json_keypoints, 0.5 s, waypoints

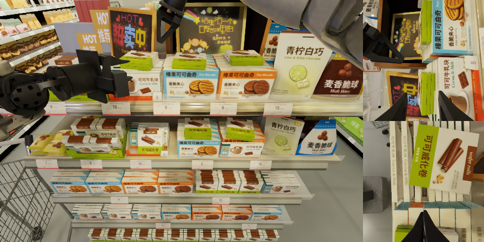R 727 120 167, 1 43 -90, 100 -2 0, 0. L 576 193 127, 81 -57 -13, -16 0 -99, 35. Base. Head 0 36. Camera 155 59 281, 81 0 -59, 0 -100 0
{"right": {"points": [725.4, 68.7, 275.1, 716.6, 120.3, 166.7, 736.7, 120.0, 166.8]}, "left": {"points": [478.5, 261.1, 142.1, 571.7, 193.0, 99.3, 580.5, 193.1, 153.8]}, "base": [0.0, 0.0, 0.000], "head": [0.000, 0.631]}

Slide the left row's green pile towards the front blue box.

{"right": {"points": [763.4, 16.4, 281.6, 751.9, 67.9, 173.3, 771.9, 68.0, 173.1]}, "left": {"points": [482.7, 203.3, 126.0, 581.3, 138.4, 90.6, 585.6, 138.7, 146.4]}}
